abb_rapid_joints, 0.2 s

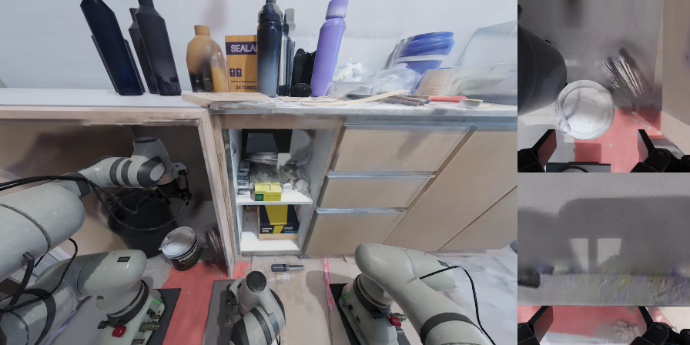R joints -12 -82 113 -128 108 119 -57, -15 49 34, -1 18 -98, 100 3 -1, 88. L joints 8 -55 -24 -155 -18 109 -4, 305 369 429, 14 1 -99, 1 -100 -1, 88. Camera -223 -4 949, 84 -3 -54, -3 -100 2
T_ROB_R: MoveAbsJ [-12.4,-81.6,113.5,-127.8,107.6,118.7,-56.9], vmax, fine, tool0;
T_ROB_R: g_MoveTo 88.2;
T_ROB_L: MoveAbsJ [7.7,-54.9,-24.1,-154.5,-18.3,109.0,-4.3], vmax, fine, tool0;
T_ROB_L: g_MoveTo 88.2;

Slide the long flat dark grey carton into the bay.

T_ROB_R: MoveAbsJ [-17.1,-81.3,113.4,-121.5,104.8,120.1,-54.5], vmax, fine, tool0;
